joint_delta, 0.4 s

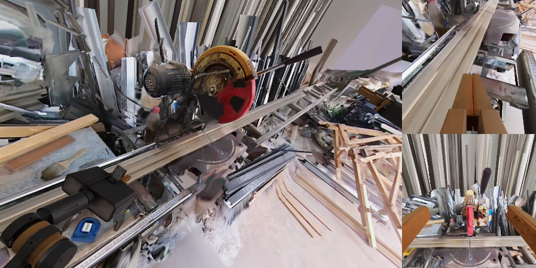R joints 52 -19 160 101 13 32 -110, 586 -680 607, 92 39 5, 39 -92 0, 72. L joints -141 -118 138 -82 11 46 -1, 703 -112 168, 59 -68 -44, -76 -66 0, 0. Base. Head -30 42. Camera 339 -16 677, 64 -51 -58, -38 -86 33

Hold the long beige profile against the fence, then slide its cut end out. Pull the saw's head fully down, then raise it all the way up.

B517491499 E500501
